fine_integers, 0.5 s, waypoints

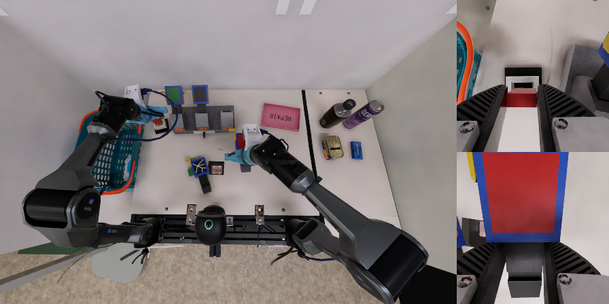R 263 -83 111, 22 15 -96, 10 -99 -14, 36. L 434 293 95, 38 9 -92, 25 -97 1, 30. Camera 111 -27 698, 28 1 -96, 1 -100 -1
26256,-8330,11071,-29742,-1194,-3356,3587,43384,29309,9483,-30145,-3940,-6138,2980

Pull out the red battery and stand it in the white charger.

26261,-8329,11073,-29740,-1172,-3357,0,43471,29645,9170,-30022,-3987,-6193,0
